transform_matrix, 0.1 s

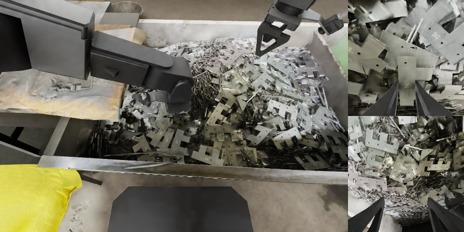R 588 -214 245, 5 7 -100, -85 52 -1, 66. L 501 24 64, 6 8 -99, 98 18 8, 24. Base. Camera 219 23 503, 51 0 -86, 0 -100 0
right matrix: -0.520 -0.852 0.054 0.588 -0.849 0.523 0.074 -0.214 -0.092 -0.007 -0.996 0.245; gripper: 0.066
left matrix: -0.183 0.981 0.064 0.501 0.981 0.178 0.081 0.024 0.068 0.077 -0.995 0.064; gripper: 0.024
base: 0.000 0.000 0.000

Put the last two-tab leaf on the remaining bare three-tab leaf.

right matrix: -0.520 -0.853 0.054 0.588 -0.850 0.522 0.074 -0.214 -0.091 -0.007 -0.996 0.245
left matrix: -0.205 0.976 0.072 0.507 0.977 0.200 0.079 0.026 0.063 0.086 -0.994 0.096; gripper: 0.018
